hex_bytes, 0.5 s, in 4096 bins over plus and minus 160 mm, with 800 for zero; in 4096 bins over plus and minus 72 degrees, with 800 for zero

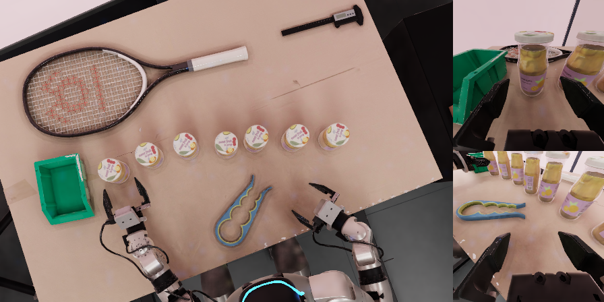R 209 1340 10, -75 43 51, 54 -5 84, 82. L -276 1322 41, -37 7 93, 93 -1 37, 82. Camera 1392, 0 99 10, 100 0 0

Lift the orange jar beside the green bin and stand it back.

8008008008008008000007BD7F3A76800800800000
